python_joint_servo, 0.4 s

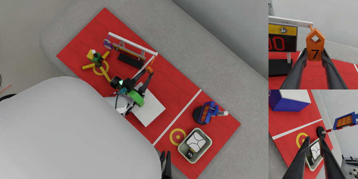R joints 10 -73 53 -41 -22 -33 23, 161 -156 127, 82 42 -38, 54 -38 75, 18. L joints -15 2 -38 10 -27 41 -19, 315 64 126, 99 11 -2, 11 -97 20, 23. Camera 168 -14 795, 11 11 -99, 69 -72 0
right.servo_j([0.167, -1.278, 0.924, -0.708, -0.378, -0.585, 0.393])
right.gripper.move(0.018)
left.servo_j([-0.267, 0.031, -0.661, 0.170, -0.465, 0.715, -0.339])
left.gripper.move(0.023)

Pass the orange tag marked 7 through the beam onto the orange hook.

right.gripper.move(0.019)
left.servo_j([-0.296, 0.034, -0.659, 0.162, -0.470, 0.731, -0.272])
left.gripper.move(0.000)
